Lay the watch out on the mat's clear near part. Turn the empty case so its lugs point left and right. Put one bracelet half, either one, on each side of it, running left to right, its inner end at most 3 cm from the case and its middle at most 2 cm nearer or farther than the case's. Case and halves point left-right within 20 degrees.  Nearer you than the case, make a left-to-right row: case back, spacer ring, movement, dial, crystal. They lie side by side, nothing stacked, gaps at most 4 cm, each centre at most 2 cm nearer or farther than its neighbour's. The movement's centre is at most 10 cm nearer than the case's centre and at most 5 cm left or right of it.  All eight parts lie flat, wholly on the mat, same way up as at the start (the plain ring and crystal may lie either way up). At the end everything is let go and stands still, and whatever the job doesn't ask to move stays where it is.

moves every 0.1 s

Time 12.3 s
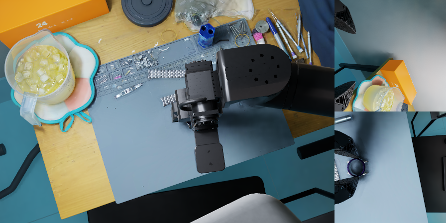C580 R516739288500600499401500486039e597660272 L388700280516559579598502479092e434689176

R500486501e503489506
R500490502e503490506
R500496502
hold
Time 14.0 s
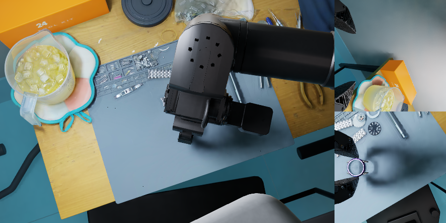C580 R512735283500600499482499402039e576649284 L388700280516559579598502479092e434689176

R491502493500468501500
R494504496501469501500
R495509495501469500500e491471510
R497510495501479500500e492475508
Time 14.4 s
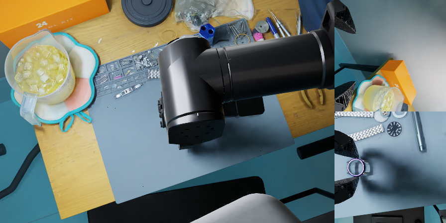C580 R509738281499600498518499402039e573642287 L388700280516559579598502479092e434689176

R502509498501490499500e493482505
R504506502
R501503502
R500502501501500500514
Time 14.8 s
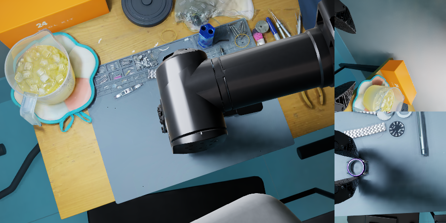C580 R510740281500600499523499403039e571638288 L388700280516559579598502479092e434689176

R500501501501500500507e494484504
Re494483504
R503499506
R501500503
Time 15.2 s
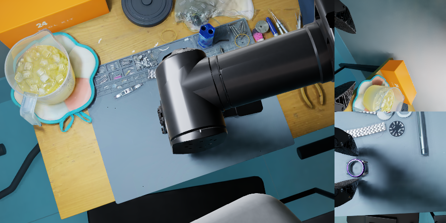C580 R510740281500600500523500403046e570634289 L388700280516559579598502479092e434689176

hold
hold
hold
hold
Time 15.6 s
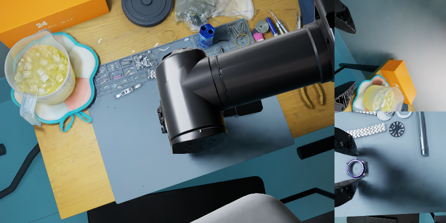C580 R510740281500600500523500403046e570634289 L388700280516559579598502479092e434689176

hold
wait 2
R500494500
R500489500
R503482513500507500492
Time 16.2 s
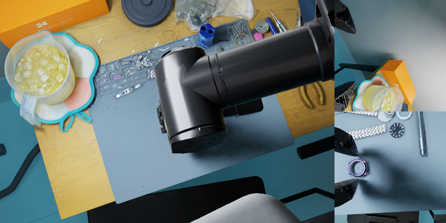C580 R510737281500600499521499402045e570632289 L388700280516559579598502479092e434689176

R507479525500514500492e508475504
R511483543501520500488e511474503
R516489555502523499491
R518497557501524500491
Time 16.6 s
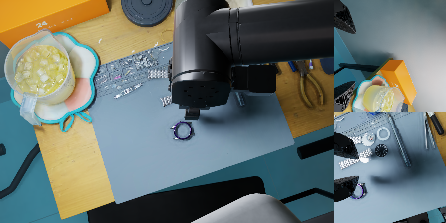C580 R515732297500600499493499400032e574626290 L388700280516559579598502479092e434689176

R516502554500523500494
R513508542500520500500e500499500
R510513531500518500500e497502500
R507510515500509499500
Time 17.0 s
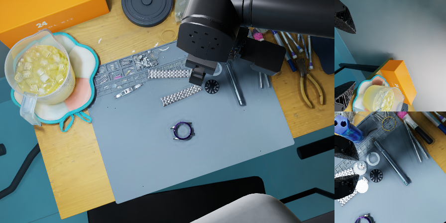C580 R520734313500600500467499406028e575626290 L388700280516559579598502479092e434689176

R503504505
R500501498
hold
R500501498
R500501498
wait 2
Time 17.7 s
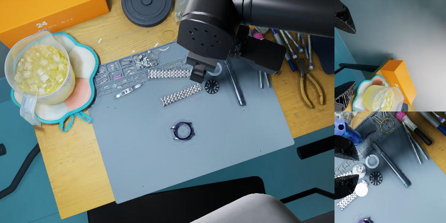C580 R520735313500600500466500406028e574626290 L388700280516559579598502479092e434689176

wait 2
R500502499
R500504499
R500505498
R501505499
R501505500
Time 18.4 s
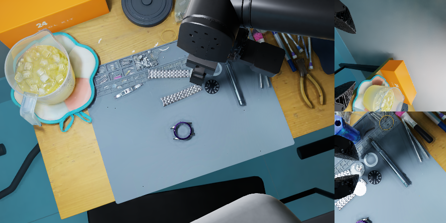C580 R520737313500600499466499406028e574627290 L388700280516559579598502479092e434689176

R500505501
R500505500
R500504500
R501504501
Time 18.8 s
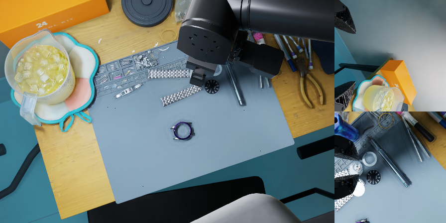C580 R520739313500600499466499406028e574628290 L388700280516559579598502479092e434689176

R500503501
R500503501
R500503501
R501503501
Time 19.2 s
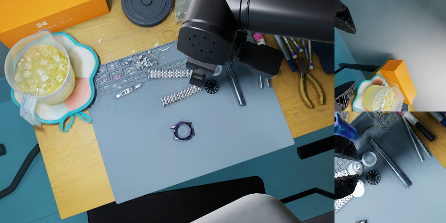C580 R520739313500600499466499406028e574629290 L388700280516559579598502479092e434689176

R501503501
R500500500
hold
hold
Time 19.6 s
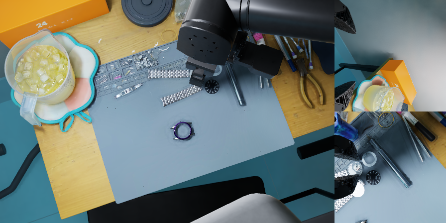C580 R520739313500600499466499406028e574629290 L388700280516559579598502479092e434689176

hold
R500501501500500500487
R500500501500500500487
R501500501500500500490
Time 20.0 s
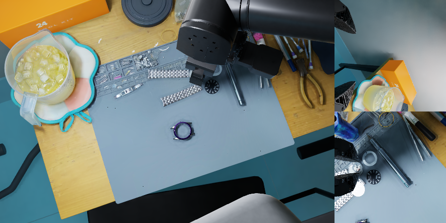C580 R520739312500600499466499406021e574629290 L388700280516559579598502479092e434689176

R501501501500500500494
R501498501500500500494
R501496501500500500494
R501490501500500500504
R501484501
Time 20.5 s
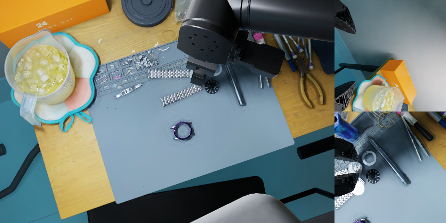C580 R520737312500600498466498406021e574628290 L388700280516559579598502479092e434689176

R499488502
R499494502
R500498501
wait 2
R501499501
R501499501
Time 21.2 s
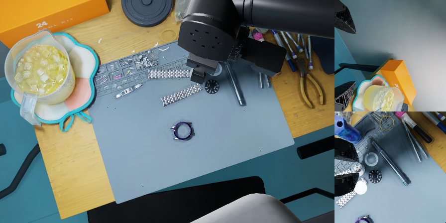C580 R520735312500600499466499406021e575626290 L388700280516559579598502479092e434689176

hold
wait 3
R498497488501496500500
R497495476501492500500
R494496459500486500500
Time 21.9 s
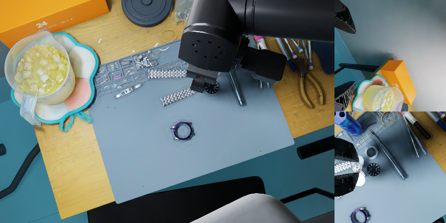C580 R519734306500600500474500403021e576626290 L388700280516559579598502479092e434689176

R493497450500483500500
R492500442499482500500
R493502442500482500500
R493505441500482500500
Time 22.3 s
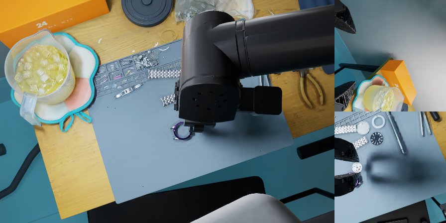C580 R516733284500600501499501400021e576627290 L388700280516559579598502479092e434689176

R492507441499483500500e483505500
R494510454499489500500e484507499
R497513466500494499500
R500512482
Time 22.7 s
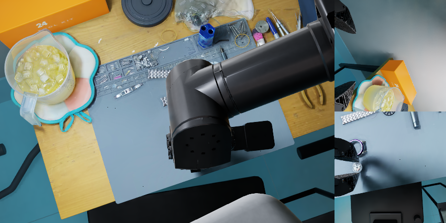C580 R513737268500600501512501401021e570630290 L388700280516559579598502479092e434689176

R500510491
R500507499
R500505499
R500503499499500500514
